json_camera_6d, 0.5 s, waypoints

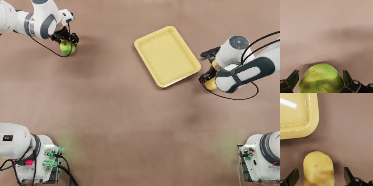R 371 -68 1087, 2 35 94, 92 -38 12, 84. L -408 -277 1182, 2 35 94, 99 10 -6, 84. Camera 1029, -2 -35 -94
{"right": {"position": [0.371, -0.068, 1.087], "rotation": [-0.394, -0.860, 0.325, 0.919, -0.375, 0.122], "gripper": 0.084}, "left": {"position": [-0.408, -0.277, 1.182], "rotation": [0.115, -0.933, 0.341, 0.993, 0.101, -0.058], "gripper": 0.084}}

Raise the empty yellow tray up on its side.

{"right": {"position": [0.368, -0.094, 1.016], "rotation": [-0.484, -0.823, 0.296, 0.873, -0.431, 0.228], "gripper": 0.084}, "left": {"position": [-0.368, -0.290, 1.087], "rotation": [0.028, -0.939, 0.343, 0.997, 0.002, -0.074], "gripper": 0.084}}
